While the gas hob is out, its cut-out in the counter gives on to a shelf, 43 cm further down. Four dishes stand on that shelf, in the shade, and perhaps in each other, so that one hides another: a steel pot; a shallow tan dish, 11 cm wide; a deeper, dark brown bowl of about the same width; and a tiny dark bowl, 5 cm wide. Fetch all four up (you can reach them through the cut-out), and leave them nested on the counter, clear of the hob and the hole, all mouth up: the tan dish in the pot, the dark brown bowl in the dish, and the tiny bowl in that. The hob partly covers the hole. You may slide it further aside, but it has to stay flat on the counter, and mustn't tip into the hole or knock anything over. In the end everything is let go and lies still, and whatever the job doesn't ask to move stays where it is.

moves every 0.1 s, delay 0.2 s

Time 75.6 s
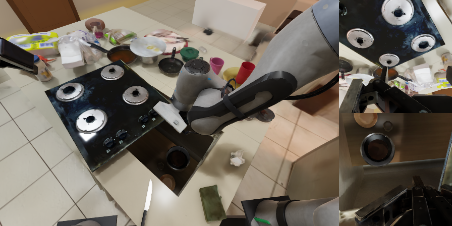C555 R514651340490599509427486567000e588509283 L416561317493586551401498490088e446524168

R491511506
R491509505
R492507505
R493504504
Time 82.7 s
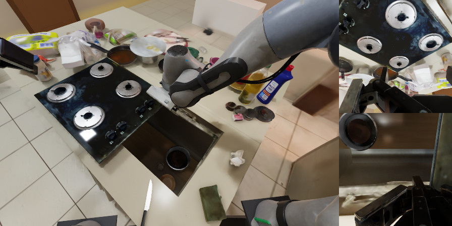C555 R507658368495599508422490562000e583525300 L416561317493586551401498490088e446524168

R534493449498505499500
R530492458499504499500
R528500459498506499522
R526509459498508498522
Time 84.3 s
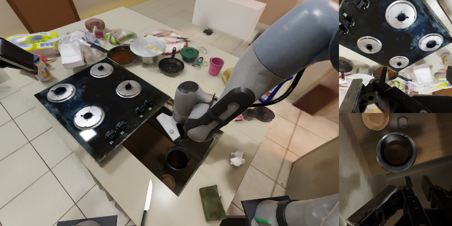C555 R522680336500600497446502584022e578523297 L416561317493586551401498490088e446524168

R501550488496512497500
R500543489497510498500
R499545490497511498500
R500547490497513497500
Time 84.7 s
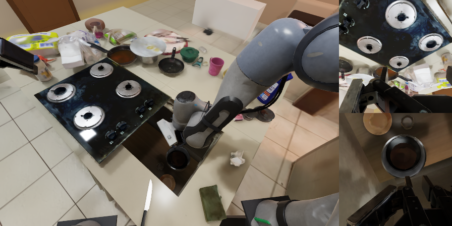C555 R523692332502600494457507590022e573531302 L416561317493586551401498490088e446524168

R501551489496514497500
R500543490497511497500
R500545491497512497500e479536508
R501547491497515496500
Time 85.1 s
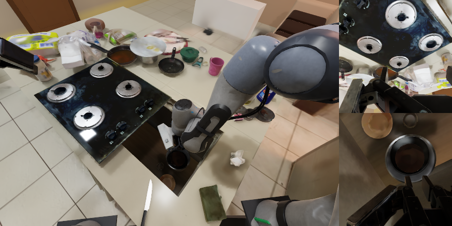C555 R524704329504599490469511594022e568540305 L416561317493586551401498490088e446524168

R502550491497516496500
R502554491497517495500
R502557490497517495500
R503557491497517495500
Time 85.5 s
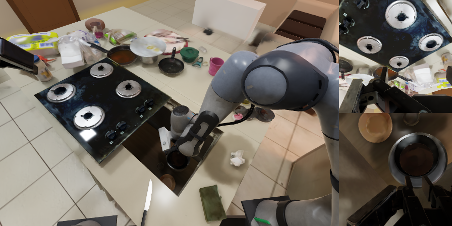C555 R525716327506599486484514598022e563550307 L416561317493586551401498490088e446524168

R503555491497516496500
R503549492497515496500
R503543493497513496500
R502536494497511496500
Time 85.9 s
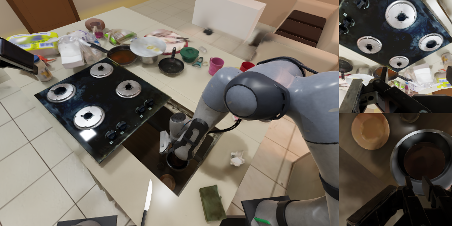C555 R526730325507598482502518598022e560562309 L416561317493586551401498490088e446524168

R502529494497509497500e491527497
R502520494498505497500e491518496
R502517494498503497500
R503515493498502497500
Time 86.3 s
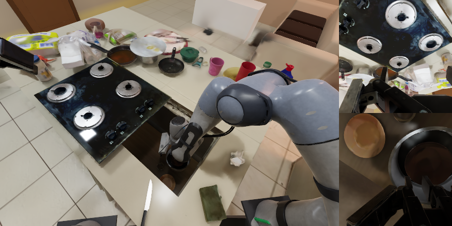C555 R526738325507598480514519597022e559570310 L416561317493586551401498490088e446524168

R504515493498503498500
R505516493498503498500
R506517493498503497500
R505517493498504497500
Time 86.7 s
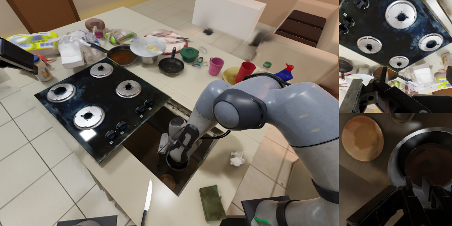C555 R526741325507598479516519597022e558573310 L416561317493586551401498490088e446524168

R504515493498503497500
R504512493498502498500
R503509493
R503507493e494505496
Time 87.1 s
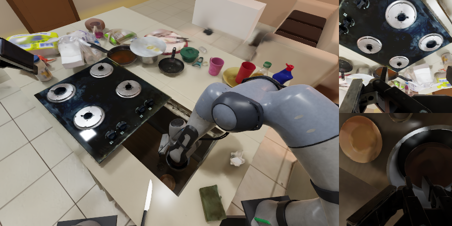C555 R526743324508597479519520596022e558575310 L416561317493586551401498490088e446524168

R503506493e494504496
R503506493
R503505494
R503505497
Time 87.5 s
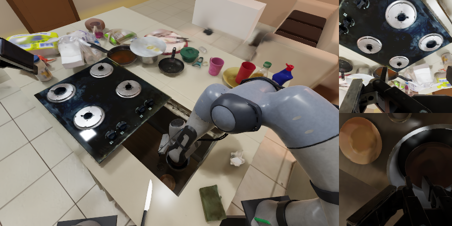C555 R526744324508597478521520596022e557576309 L416561317493586551401498490088e446524168

R503503499
R502501501
hold
hold
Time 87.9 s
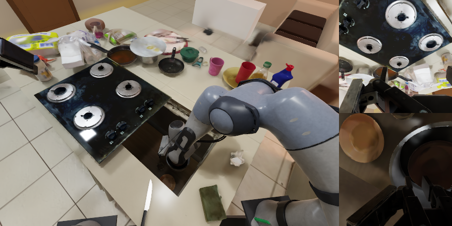C555 R527745323509597477520521596022e556577309 L416561317493586551401498490088e446524168

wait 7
R500506494
R500514490
R499523488
R498531488
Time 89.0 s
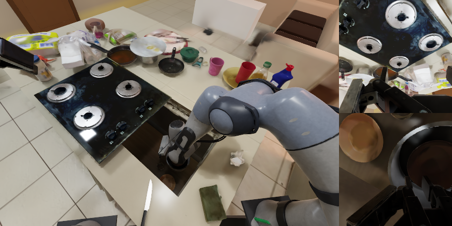C555 R527746322509597477519521596022e556579309 L416561317493586551401498490088e446524168

R496534493
R494534497e492534490
R494529501e492530491
R494525504
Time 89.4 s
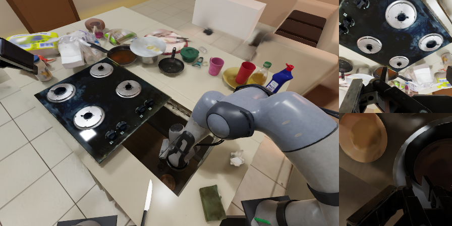C555 R528752319510596475520523595022e556583308 L416561317493586551401498490088e446524168

R496519506503499500500
R498515508503499499500
R500513509
R501511510
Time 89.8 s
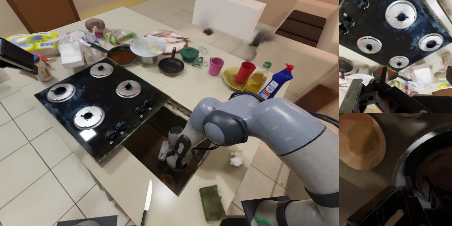C555 R527758318509596475520523595022e555589307 L416561317493586551401498490088e446524168

R501511510
R501511510
R501509507
R501508505
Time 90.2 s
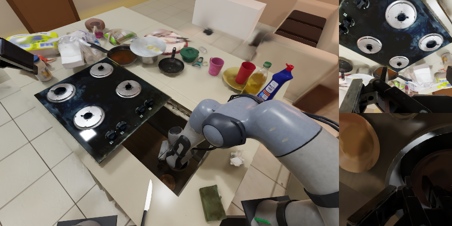C555 R527760321510597476520522596022e555591306 L416561317493586551401498490088e446524168

R501507503
R501506503
R501505503501499500477
R501505503501499500477
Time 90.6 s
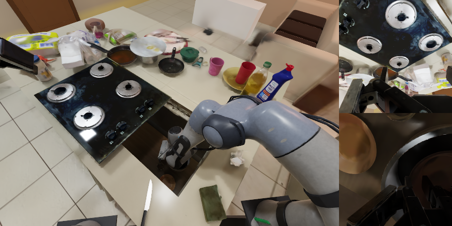C555 R527760321510597476520522596022e555592306 L416561317493586551401498490088e446524168

R501504502501500500478
R501504502501500500490
R501504501501500500490
R501504501501500500490
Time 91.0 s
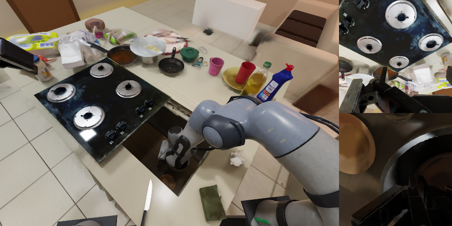C555 R527761322510597476520522596010e555593306 L416561317493586551401498490088e446524168

R501504500
R501504500
R501503500
R501503500
R501493501
R501484502
R501471503
R502459504
R502439501
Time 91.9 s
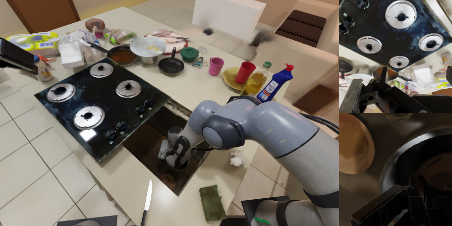C555 R527760322510597477519521596010e554591306 L416561317493586551401498490088e446524168

R503422498
R503408494499500500492
R505422491499500500493
R507418488498500499494
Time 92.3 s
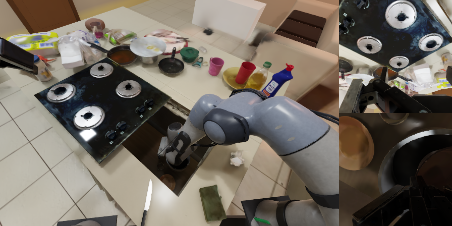C555 R525749326509597479519519596006e554582307 L416561317493586551401498490088e446524168

R498432490501494500494
R488443492504487501495
R479458494506481501495
R474471497509477501495
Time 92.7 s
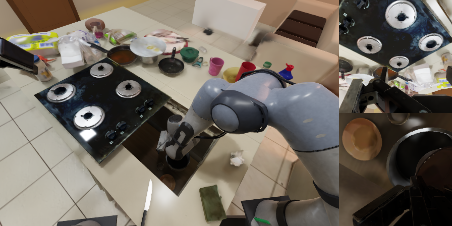C555 R524734327509598480516518597006e553568306 L416561317493586551401498490088e446524168

R473481500510475502495
R473486503511474502495
R473488507511474502495e477494474
R471491510511475503495
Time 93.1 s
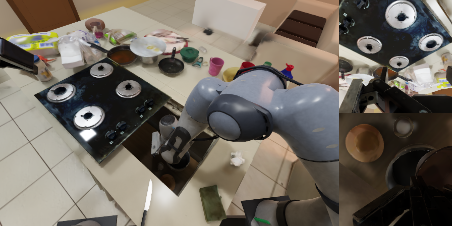C555 R513729327510599492491509599006e547563299 L416561317493586551401498490088e446524168

R469494512511475503495
R468498511511475503495
R472513510510478503495
R476527509508481502495
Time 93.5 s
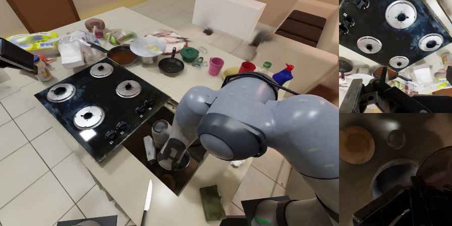C555 R503727330508600505467498594006e540565292 L416561317493586551401498490088e446524168

R483530507506485502495
R490535506504490501495
R495534506503494501495
R497530505502496501495
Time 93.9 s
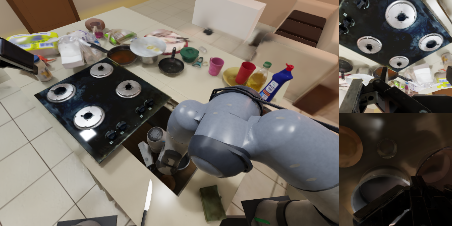C555 R498734331506599512454492589006e536572288 L416561317493586551401498490088e446524168

R497524505501497501495
R496518504
R496509504
R497505504
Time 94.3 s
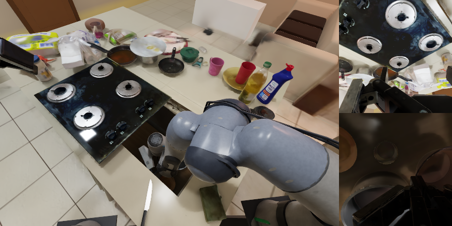C555 R498746332505599513452491587006e535583287 L416561317493586551401498490088e446524168

R498503503
R499503503
R500504503
R500505502
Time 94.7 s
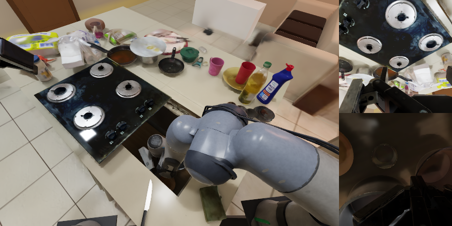C555 R497748332505599514451490587006e536587287 L416561317493586551401498490088e446524168

R500506502
R500504503
R500501503
R500498503
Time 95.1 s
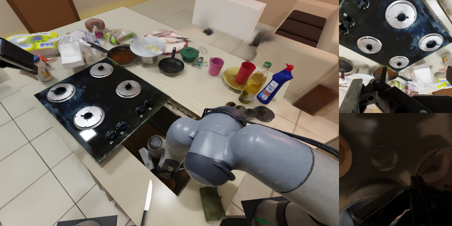C555 R497751332505599514451490586006e536590287 L416561317493586551401498490088e446524168

R500495503
R501494503
R501494502
R501495500
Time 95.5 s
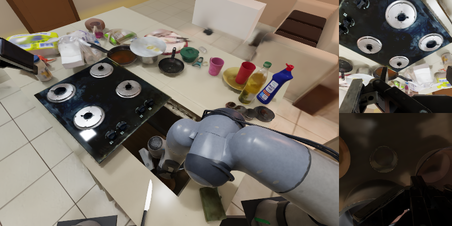C555 R497752333504599514450490586006e536591287 L416561317493586551401498490088e446524168

R500495498
R499495496
R499495496
R500496496
